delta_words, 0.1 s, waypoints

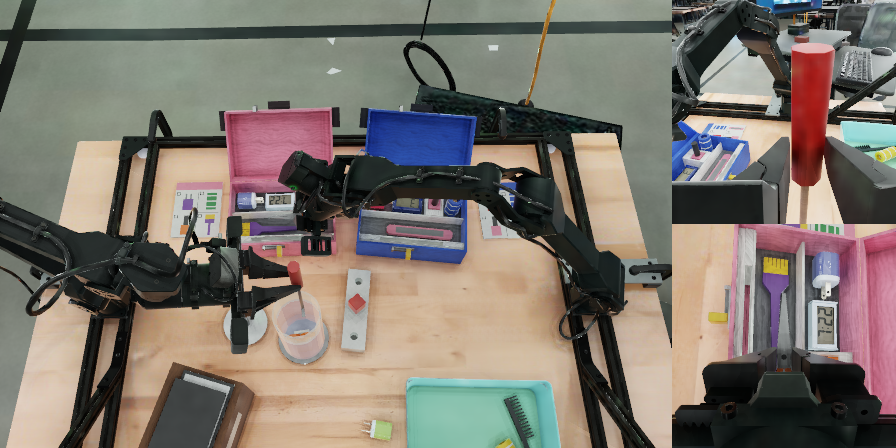R -88 943 451, -50 85 16, -4 -21 98, 11. L -71 711 241, 97 21 12, 13 -2 -99, 16. Camera 1033, -1 91 42, 100 1 0

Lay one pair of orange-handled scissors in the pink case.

R left 1 down 7 away 1 tipnear 1 close 11 L away 1 tipaway 0 close 16
